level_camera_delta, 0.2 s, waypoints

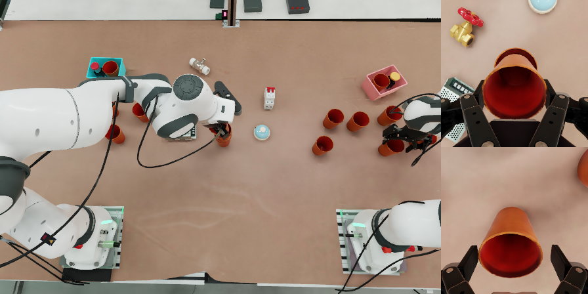R 677 997 338, -7 98 -18, 92 0 -39, 88. L -19 876 379, 19 97 14, 58 0 -82, 68. Camera 1061, -1 95 32, 100 1 0

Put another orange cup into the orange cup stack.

R498504501502497500501 L511514507496500505460
